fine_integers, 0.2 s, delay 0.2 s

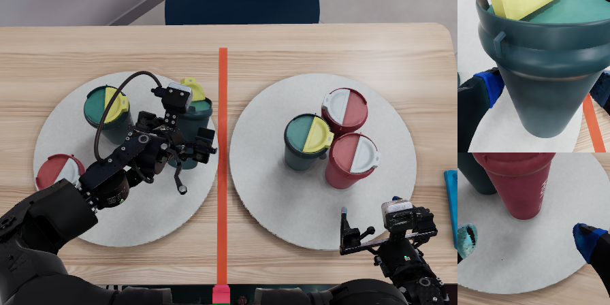R 219 -267 116, 84 19 -50, 21 -98 -1, 90. L 365 75 112, 53 -21 -82, -29 -96 6, 75. Camera 16 -22 964, 34 2 -94, 2 -100 -1
21940,-26671,11565,-26122,-2751,-15020,8988,36481,7464,11192,28445,-3967,8702,7530

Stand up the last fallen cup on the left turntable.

21929,-26673,11543,-26141,-2762,-15006,9060,35667,7985,11700,26491,-4064,12501,5772
